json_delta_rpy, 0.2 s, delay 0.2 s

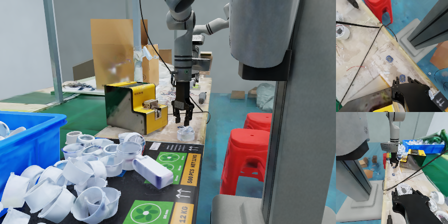R 229 -225 118, 1 77 -63, 100 -1 0, 50. L 214 55 27, 0 0 -100, -78 62 0, 37. Camera 105 845 274, 19 -95 -26, -98 -20 0

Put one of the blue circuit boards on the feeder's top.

{"right": {"grip": 0.63}, "left": {"position": {"x": -0.4, "y": -0.1, "z": -4.4}, "grip": 0.53}}
